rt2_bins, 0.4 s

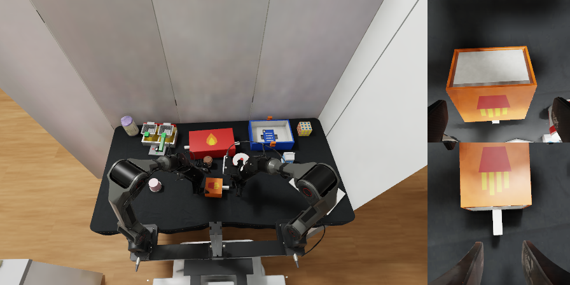R 213 -75 86, 6 38 -92, 99 -13 1, 30. L 229 40 71, -2 -50 -87, 99 -12 4, 89. Camera -199 -4 1042, 55 1 -83, -3 -100 -3

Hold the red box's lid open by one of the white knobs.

0 157 122 153 132 125 70 112 141 143 143 136 96 80 128
